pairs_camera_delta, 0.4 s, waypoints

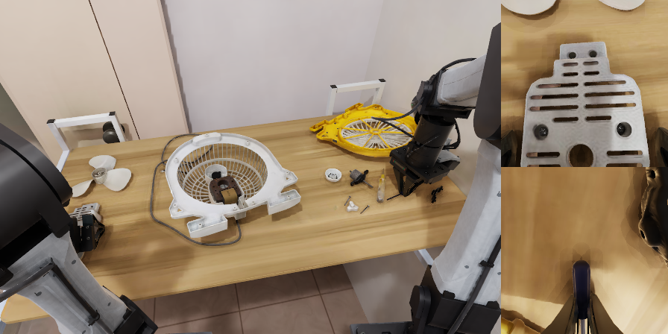R 356 52 691, 2 75 66, 42 59 -69, 10. L -363 135 630, 5 7 100, 99 -12 -4, 97. Camera 538, -4 -73 -68

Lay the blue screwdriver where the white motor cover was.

R: position x=-42 y=-51 z=-50 rotation rx=+3.9 ry=-9.3 rz=-5.1 grip=-6 | L: position x=-2 y=-80 z=-84 rotation rx=+0.5 ry=-5.3 rz=-0.1 grip=+1
